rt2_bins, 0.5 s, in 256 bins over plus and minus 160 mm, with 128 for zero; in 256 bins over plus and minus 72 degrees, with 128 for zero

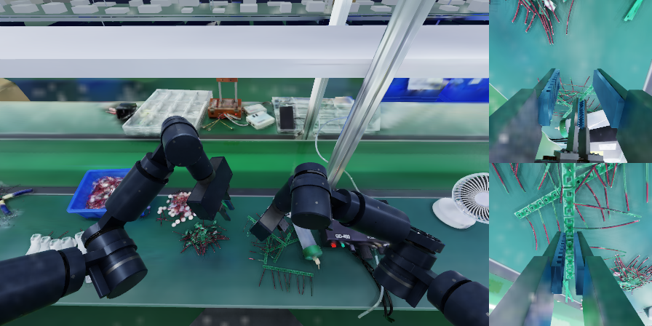R 444 -49 57, 13 25 -96, -79 61 5, 7. L 461 55 107, -9 -31 -95, 96 -26 -1, 31. Base. Head 0 46. Camera 151 2 651, 69 1 -72, 1 -100 -1

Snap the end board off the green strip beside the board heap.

0 124 128 132 133 118 168 255 125 105 124 129 127 129 170 128 128 128 128 128
